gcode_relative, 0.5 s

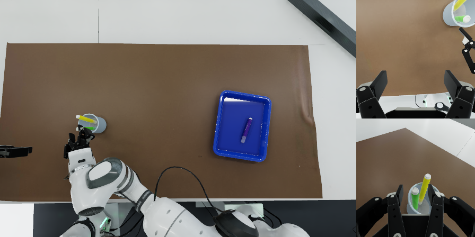R 465 378 159, 71 47 -53, 63 -76 17, 50. L 402 515 261, 0 0 -100, -9 -100 0, 86. Camera 442 -23 870, 10 -3 -99, -1 -100 3

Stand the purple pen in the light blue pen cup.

T1 G91 G1 X-7.3 Y-73.5 Z32.7 A-4.8 B9.0 C-3.8 S50.5
T2 G91 G1 X0.0 Y0.0 Z0.0 A0.0 B0.0 C0.0 S86.1
